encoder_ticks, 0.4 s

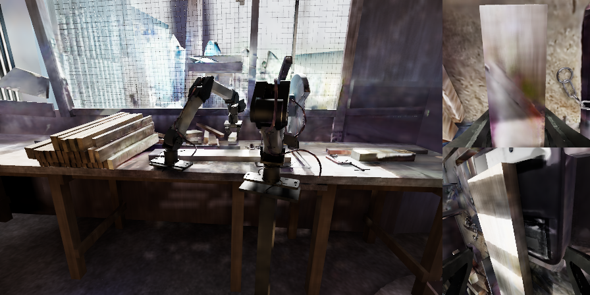R joints 5 39 16 -25 -4 86, 225 -199 86, 66 13 -74, -72 -14 -68, 90. L joints -17 129 110 -60 -5 -30, 466 104 79, 20 2 -98, 23 -97 3, 42. Camera -741 -364 356, 88 40 -27, 42 -91 0
2102,2490,2235,1762,2003,3023,90,1855,3521,3304,1361,1996,1708,42

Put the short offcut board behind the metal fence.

2102,2490,2234,1762,2003,3023,90,1875,3595,3363,1396,1978,1747,0
